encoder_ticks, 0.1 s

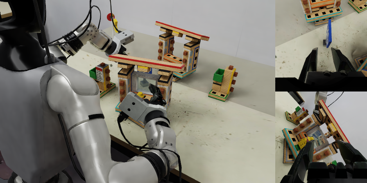R joints 14 -48 -9 -8 -6 -56 15, 224 -148 155, 68 73 5, 37 -40 84, 49. L joints -65 23 -15 15 -40 77 8, 418 52 108, 65 -31 -70, -44 -90 -1, 28. Camera -253 -467 541, 67 49 -55, 59 -81 0
2210,1503,1947,1958,1981,1416,2219,49,1304,2312,1880,2223,1593,2922,2136,28

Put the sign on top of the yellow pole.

2210,1503,1947,1958,1981,1416,2219,50,1283,2293,1848,2263,1596,2900,2120,28
